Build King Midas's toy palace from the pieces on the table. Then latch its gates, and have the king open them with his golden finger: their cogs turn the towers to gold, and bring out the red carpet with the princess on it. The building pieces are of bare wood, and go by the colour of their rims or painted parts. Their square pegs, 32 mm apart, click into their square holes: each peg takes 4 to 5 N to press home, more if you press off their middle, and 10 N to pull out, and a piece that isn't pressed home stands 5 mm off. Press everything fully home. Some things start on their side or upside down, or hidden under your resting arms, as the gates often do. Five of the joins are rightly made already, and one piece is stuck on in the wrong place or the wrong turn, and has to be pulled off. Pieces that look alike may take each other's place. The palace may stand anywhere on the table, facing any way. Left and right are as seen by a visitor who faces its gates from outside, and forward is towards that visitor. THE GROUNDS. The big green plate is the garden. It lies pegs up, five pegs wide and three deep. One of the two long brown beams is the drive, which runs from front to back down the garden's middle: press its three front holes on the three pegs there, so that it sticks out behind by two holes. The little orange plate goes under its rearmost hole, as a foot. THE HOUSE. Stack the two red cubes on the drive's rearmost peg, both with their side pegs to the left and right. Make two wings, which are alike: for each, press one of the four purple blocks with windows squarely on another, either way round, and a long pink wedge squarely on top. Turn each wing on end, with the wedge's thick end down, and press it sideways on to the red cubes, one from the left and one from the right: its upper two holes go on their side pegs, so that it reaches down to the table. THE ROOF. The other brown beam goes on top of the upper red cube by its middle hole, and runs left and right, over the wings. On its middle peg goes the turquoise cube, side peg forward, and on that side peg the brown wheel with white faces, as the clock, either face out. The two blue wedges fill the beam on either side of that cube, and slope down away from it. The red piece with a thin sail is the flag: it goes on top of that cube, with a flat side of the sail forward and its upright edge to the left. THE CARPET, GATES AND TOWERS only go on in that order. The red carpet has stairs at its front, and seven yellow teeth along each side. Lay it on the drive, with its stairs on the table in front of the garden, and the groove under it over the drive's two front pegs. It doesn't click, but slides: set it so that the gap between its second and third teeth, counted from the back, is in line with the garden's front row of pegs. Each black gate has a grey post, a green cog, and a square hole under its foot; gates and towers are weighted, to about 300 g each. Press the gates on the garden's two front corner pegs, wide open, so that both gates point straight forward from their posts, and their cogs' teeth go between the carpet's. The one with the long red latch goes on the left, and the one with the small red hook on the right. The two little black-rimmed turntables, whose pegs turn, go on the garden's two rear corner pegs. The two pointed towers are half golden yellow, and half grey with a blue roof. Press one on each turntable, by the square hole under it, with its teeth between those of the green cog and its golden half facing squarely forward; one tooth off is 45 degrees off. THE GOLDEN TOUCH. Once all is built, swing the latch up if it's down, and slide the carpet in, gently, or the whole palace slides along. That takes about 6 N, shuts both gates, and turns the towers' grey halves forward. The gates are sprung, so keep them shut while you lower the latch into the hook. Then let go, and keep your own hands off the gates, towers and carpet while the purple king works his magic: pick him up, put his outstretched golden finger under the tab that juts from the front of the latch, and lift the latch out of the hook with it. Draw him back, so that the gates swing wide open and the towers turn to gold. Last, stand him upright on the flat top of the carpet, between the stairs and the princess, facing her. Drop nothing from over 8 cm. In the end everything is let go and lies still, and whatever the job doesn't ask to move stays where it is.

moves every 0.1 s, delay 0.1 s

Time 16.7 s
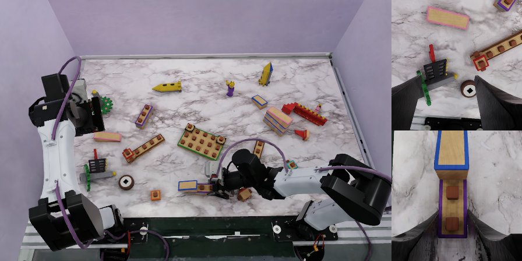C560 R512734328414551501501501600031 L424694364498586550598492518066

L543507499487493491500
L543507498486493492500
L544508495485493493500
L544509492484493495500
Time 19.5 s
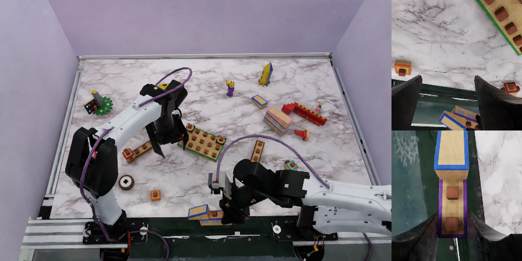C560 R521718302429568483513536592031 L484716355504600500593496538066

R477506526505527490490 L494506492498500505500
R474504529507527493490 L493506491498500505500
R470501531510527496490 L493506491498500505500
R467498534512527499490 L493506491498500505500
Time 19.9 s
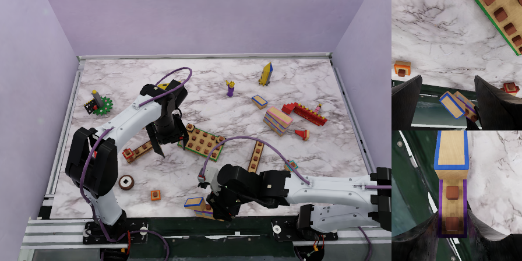C560 R517723308439579501539529587031 L484716356504600501593496538066

R465496536514527500490 L493506491498500505500
R464494539515527502490 L493506491497500505500
R463493540517527503490 L494504492498500505500
R464493541518526505490 L496503493498500504500
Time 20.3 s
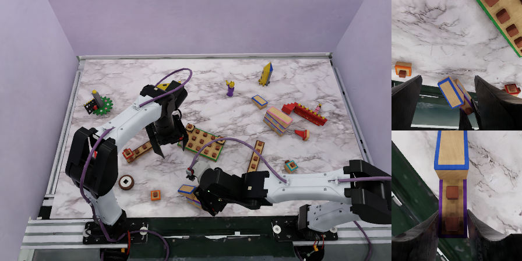C560 R509726316446581524560517578031 L484717355504600501593496538066

R465492542519526506490 L496503494498500504500
R466491543520525507490 L496503494498500504500
R467489543521525507490 L496503494498500504500
R468488541522525508490 L496503494498500503500
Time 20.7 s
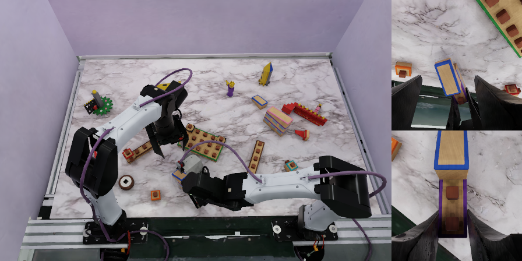C560 R500729326454576546576506565031 L484717355503600501593497538066

R470488539523525508490 L496502494498500503500
R473489536523524508490 L496503493498500503500
R477490533522522508490 L496503493498500503500
R484489527518518507490 L496503493498500503500
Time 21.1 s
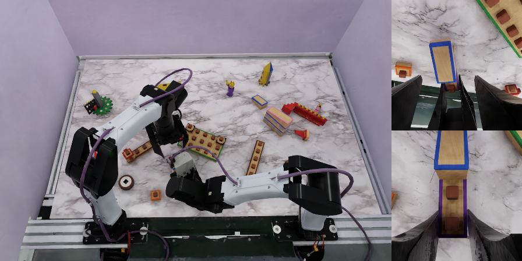C560 R491731336463564567587498549031 L484717355503600501593497538066

R491492519513512506490 L496503494498500503500
R495494512509508505490 L496503494498500503500
R496496508507505505490 L496502494498500503500
R497500506506504503490 L496502494498500503500
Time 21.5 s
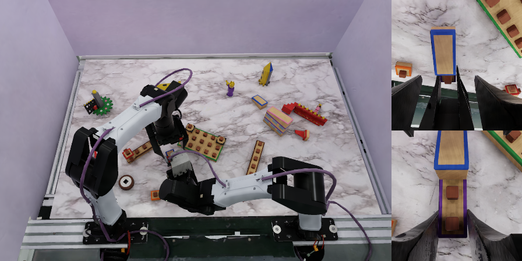C560 R488732340468557576591498540031 L484717355503600501593497538066

R500502505505504502490 L496502494498500503500
R503505504505503500490 L496502494498500503500
R504506503504503500490 L496502494498500503500
R506508503504503499490 L497502494498500503500
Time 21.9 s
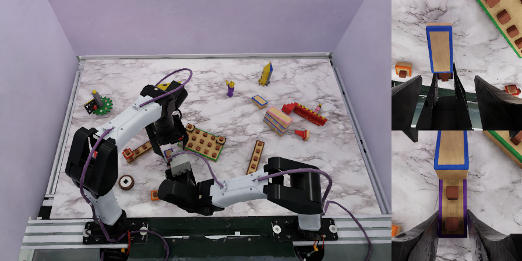C560 R487733341467555577592501539031 L484717355503600501592497538066

R506508503504503499490 L497502494498500503500
R507505503504503498490 L498501496
R507505502504502498490 L498501497
R508504501503502497490 L498501498
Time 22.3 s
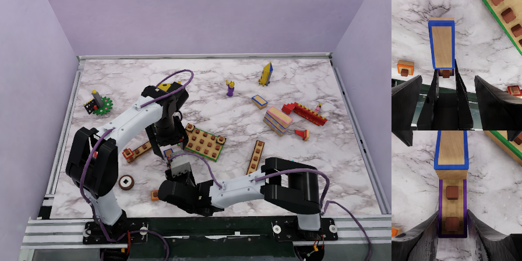C560 R486734341466553578592502539031 L483717354501600500593499538066

R508504501503502497490 L498501499
R508504501503502496490 L499501499
R508504501503502496490 L499501499
R508504501503502496490 L499501499
R508504501503502496490 L499501499
R508504501503502496490 L499501499
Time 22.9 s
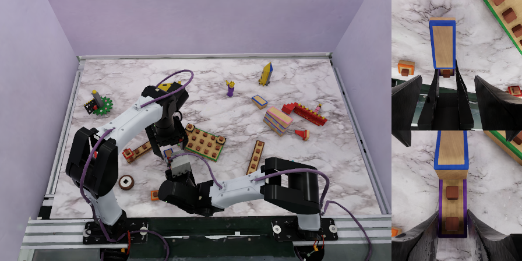C560 R486734341466553578592502539031 L483717354501600500593500538066

R508504501502502497490
R507504501502501497490
R507503501
R506503501
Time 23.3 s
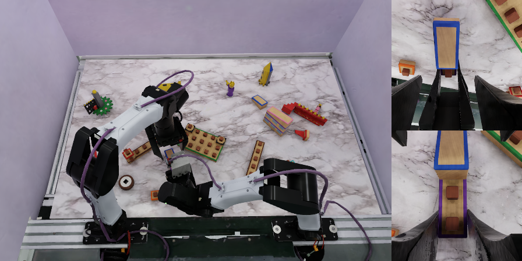C560 R487734341468552579593501538031 L483717354500600499593500538066

R505503501
R505503500
R504503500
R504503500
R504503500
R504503500
R504503500
R504503500
R504502500
R504502500
R504502500
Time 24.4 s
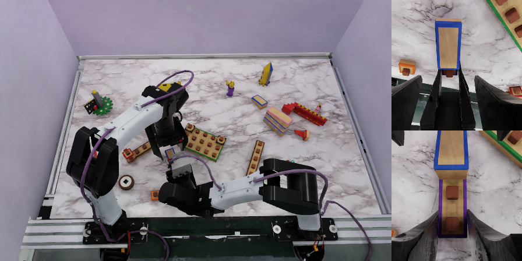C560 R487734341468551580593500537031 L483717354500600499593501538066

R504503500
R504503500 L501505499500501499500
R504503500 L501510498
R504503500 L502515497500502498500
R504503500 L503519497500503498500
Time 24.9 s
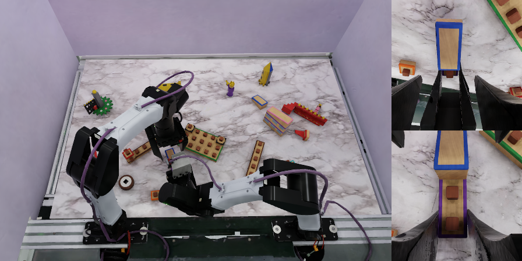C560 R487734341468551580593500537031 L483718353500600498593501538066

R504503500 L504519500501503497500
R503502500 L506519502502502497500
R503502500 L506514502501502497500
R503502500 L505514502501502497500
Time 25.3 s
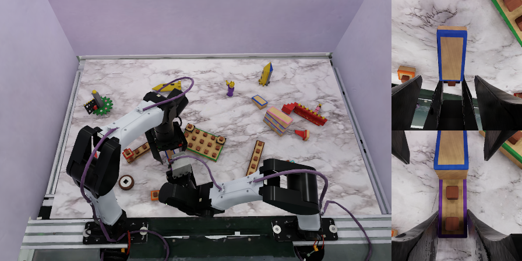C560 R487734341468551580593500537031 L482723352499600498593501538066

R503503500 L505513501501502497500
R503503500 L504513500501502497500
R503502500 L504513500500502498500
R503502500 L505512501500502498500
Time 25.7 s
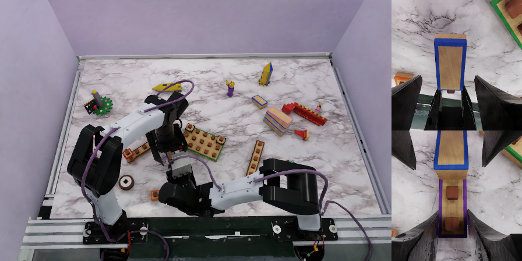C560 R487734341468551580593500537031 L483726353500600498593501538066

R503503500 L505513501500502498500
R503502500 L504512499500502498500
R503502500 L503509499500502498500
R503503500 L503506499501502497500
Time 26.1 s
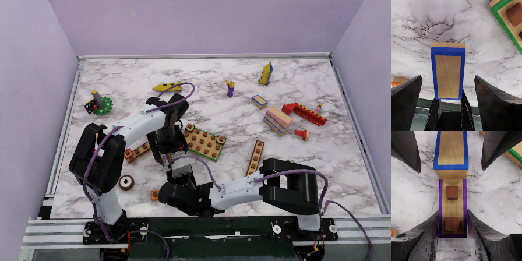C560 R487734341468551580593500537031 L483729353500600498593501538066

R503503500 L504504500501502497500
R503502500 L503503499500502498500
R503502500 L503502499500502498500
R503502500 L503501499500502498500
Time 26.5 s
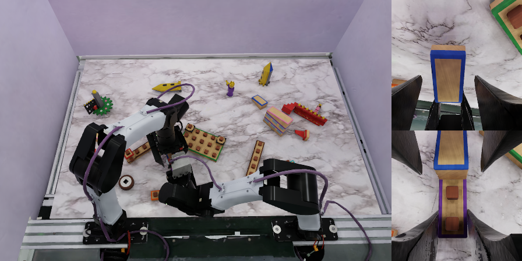C560 R487734341468551580593500537031 L483730353500600499593501538066

R503502500 L503501499500502498500
R503502500 L503502499500502498500
R503502499 L503502499500502498500
R502502499 L503502499500502498500
R502502499 L503502499500502498500
R501501499 L503501499500502498500
R501502499 L503501499
R501502499 L502501499
R502502499 L502501499
R502502500 L502501499
R502502500 L502501499
R502502499 L501501499
R501502499 L501501499
R501502499 L501501499
R501502499 L501501499
R501501499 L501501499
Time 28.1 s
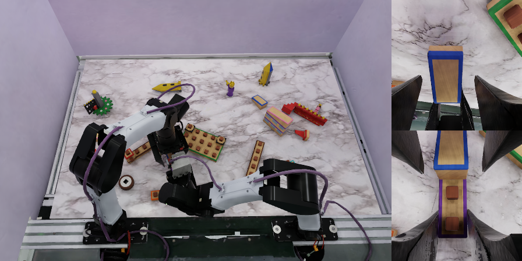C560 R487734341468551580593500537031 L483730353500600499593500536066

R501501499 L501501499
R502502500 L501501498
R501501499 L501501498
R502502499 L501501499500500499460
R501502499 L501500499500500499460
R502501500 L501500499500500499460
R501501499 L501499499500500499469
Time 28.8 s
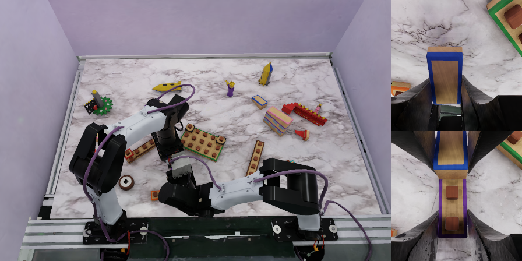C560 R487734341468551580593500537031 L483730353501600499593500536031

R501501499 L501499499500500499469
R501501499 L501500499500500499469
R502502499
R501502499
R501501499
R501501500
R501501500
R501501499
R501501499 L500499498
R501501499 L500499498
R501502499 L500499498
R501501499 L500499498
R501501499
R501501499
R501501499
R501501499
hold
R501501499
R501501499
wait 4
R502501500
hold
hold
R501501499
R503505498498499498490 L501497499
R506508497498499496490 L501496499
R508511496497499495490 L502494500
R510514494496498493490 L503492500500500498490
R513518493495498492490 L503490500
R515521492495497490490 L503488500
R517524491494497489490 L504486501501500497490
R520527489493497488490 L504485501501500497490
R522530488492496486490 L505483501501500496490
R524534487492496485490 L505481501501500496490
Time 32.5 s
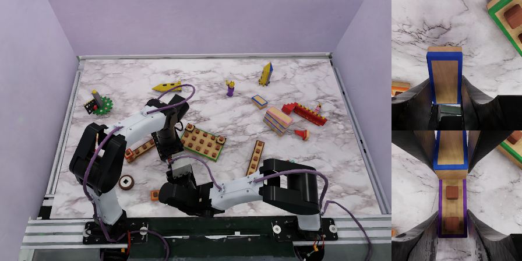C560 R487734341468551580593500537031 L483730353501600499593500536031

R526537486491496484490 L505479502502500496490
R528540486491496482490 L505477502502500496490
R531543485490495481490 L506475502502500496490
R533546484489495480490 L506474502502500495490
R535549482489495478490 L506472503502500495490
R537552481488494477490 L506470503502500495490
R539555480487494476490 L507469503503500495490
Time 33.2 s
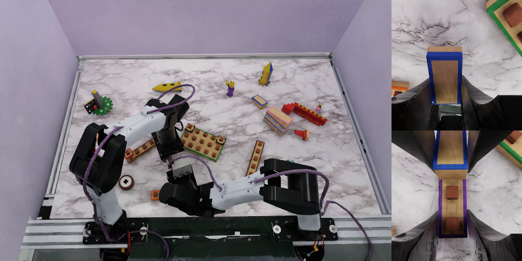C560 R488734341468551580593500537031 L484730353501600499593499536031

R541557480487494475490 L507468503503500494490
R540557480487494475490 L507468503503500494490
R540557480487494475490 L507468503503500494490
R540557480487494475490 L507468503503500494490
R540557480487494475490 L507468503503500494490
R540557480487494475490 L507468503503500494490
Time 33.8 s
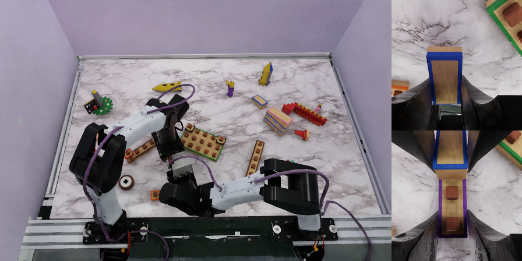C560 R488734341468551580593499537031 L484730353502600499593499536031

R539557480486494475490 L506470503503501495490
R538559478485493475490 L504472501502500496490
R537562476483492476490 L504477498501500496490
R536566474482492475490 L503483497500500497490
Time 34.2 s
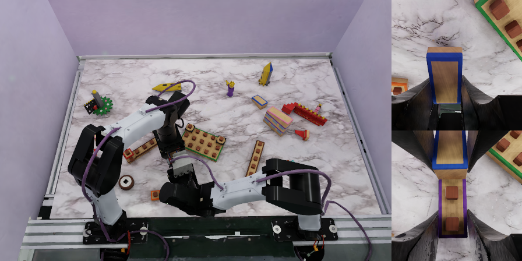C560 R489731343470548583594498535031 L485727354503600501594496535031

R536567473481492475490 L503485498500500497490
R536567473481492476490 L503485498500499497490
R536567473481492475490 L503485498500499497490
R536567473482492475490 L503485498500500497490
R500500500500500500490 L500500500500500500490
hold
R501501500
R500504498
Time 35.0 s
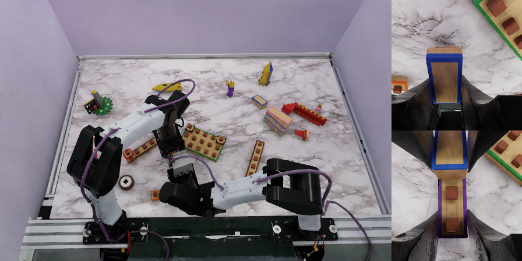C560 R489731343471547583594497535031 L485725354504600502594495535031

R499506496 L499503499
R501510495496499499490 L499502499
R503514493495498497490 L500501498
R505518492494498496490 L500499498
R507521491493497495490 L501498498499500500490
R509525489492497493490 L501497499
R511529488491497492490 L501496499499499499490
R513532486490496491490 L501495499
R515536486489496489490 L501494498
R517539484488496488490 L502492498499500498490
R519543482487495487490 L502491498
R520546481486495486490 L503490498
R523550480485494484490 L503489498499499497490
R525554478484494483490 L504488498499499497490
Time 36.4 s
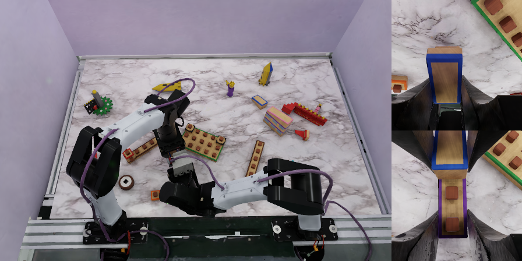C560 R489730343471546584594496535031 L485725354504600503594495535031

R526558476483493482490 L504488498499499496490
R528561475482493480490 L504486498499499496490
R528561475482493480490 L504486498499499496490
R530565474481493479490 L505485497499499496490
R530565473481493479490 L505485498499499496490
R530565474481493479490 L505485498499499496490
R530565474481493479490 L505485498499499496490
R530565474481492479490 L505485498499499496490
R530565474481492479490 L505485498499499496490
R531565473481492479490 L505487498499499496490
R531567473481492478490 L505489498500499496490
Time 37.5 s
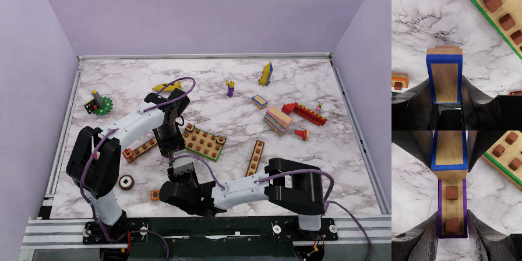C560 R489729343470546584594497535031 L485723354504600502594495534031

R531568473481492478490 L505493498500499496490
R531569473481492478490 L504494499500499496490
R531569473481492478490 L504494499500499496490
R531569473481492478490 L504494499500499496490
R531569473481492478490 L505494499500499496490
R531569473481492478490 L504494499500499496490
R500500500500500500490 L500500500500500500490
hold
